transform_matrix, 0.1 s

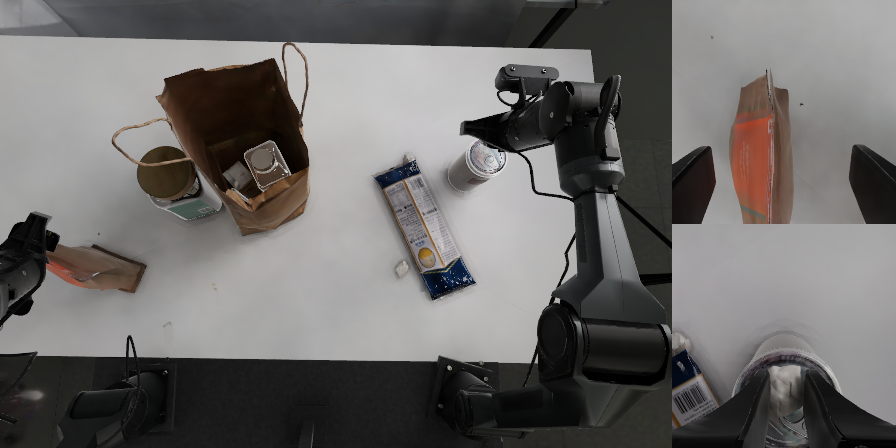R 451 -330 152, 23 -3 -97, -8 -100 1, 18. L 228 393 199, 28 37 -89, 92 -38 13, 69. Camera 194 -42 747, 17 -2 -99, 1 -100 2
right matrix: 0.969 -0.079 0.232 0.451 -0.075 -0.997 -0.026 -0.330 0.234 0.008 -0.972 0.152; gripper: 0.018
left matrix: 0.287 0.917 0.278 0.228 0.849 -0.378 0.369 0.393 0.443 0.130 -0.887 0.199; gripper: 0.069

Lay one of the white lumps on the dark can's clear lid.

right matrix: 0.972 -0.079 0.223 0.450 -0.077 -0.997 -0.019 -0.330 0.223 0.001 -0.975 0.147; gripper: 0.013
left matrix: 0.286 0.917 0.277 0.229 0.850 -0.377 0.369 0.393 0.443 0.130 -0.887 0.199
